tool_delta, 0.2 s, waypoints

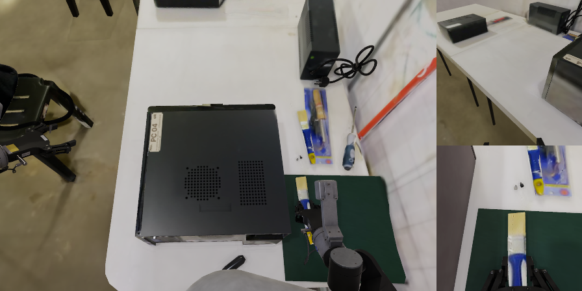R 248 813 201, -2 73 68, 100 0 2, 26. L -408 668 348, 54 56 63, 76 0 -65, 70. Camera 831, 0 90 43, 100 0 0

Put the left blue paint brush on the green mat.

R499501501500500500514
